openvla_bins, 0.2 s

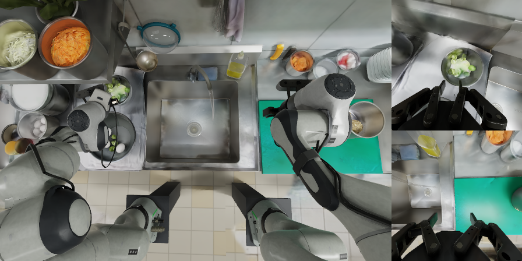R 339 -60 775, 4 12 99, 100 1 -4, 88. L -432 -141 935, -13 -32 94, 94 -33 2, 41. Camera 1018, -5 -12 -99

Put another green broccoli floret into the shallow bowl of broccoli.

128 128 128 128 128 128 255 121 168 119 99 143 108 118
